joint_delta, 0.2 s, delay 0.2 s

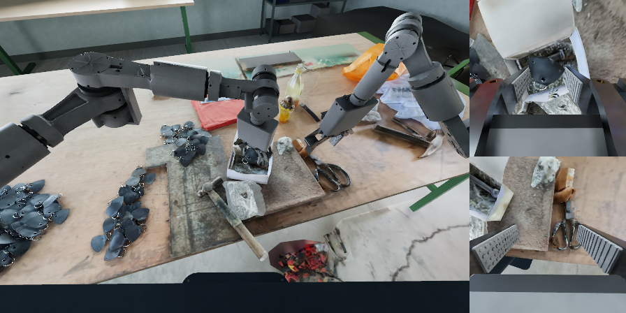R joints -45 64 78 -114 61 122 37, 482 -265 154, 16 7 -98, 38 -93 0, 81. L joints -11 103 -9 -62 -84 81 -60, 489 -58 107, 22 -1 -97, -52 -85 -11, 52. Torso joints 51. Base. Head 0 50. Camera 61 0 621, 64 0 -77, -1 -100 0

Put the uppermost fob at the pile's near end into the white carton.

L502504504496506492507496 B500500500 E500500
